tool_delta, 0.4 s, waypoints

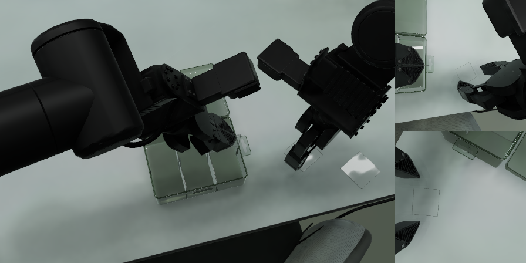R 194 799 301, 0 100 1, 70 0 71, 66. L 46 735 290, 48 87 12, 25 0 -97, 1. Camera 845, 0 93 38, 100 0 0

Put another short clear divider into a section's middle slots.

R500499519501499506501 L501500501500500500499
